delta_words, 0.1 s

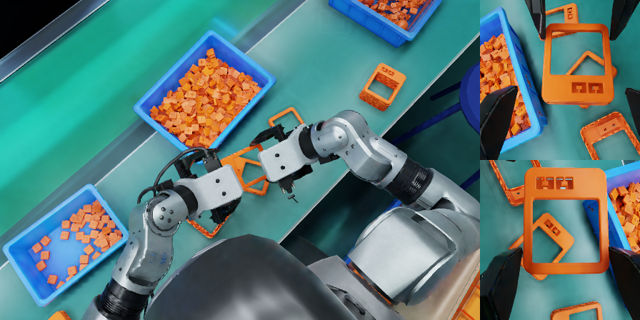R 42 658 198, -64 76 -3, -41 -31 86, 63. L -24 636 165, 55 65 52, 41 33 -85, 81. Camera 776, 0 96 29, 100 0 0

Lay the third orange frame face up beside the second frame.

R right 2 up 3 away 5 tipaway 1 cw 1 close 11 L right 0 tipaway 0 open 1
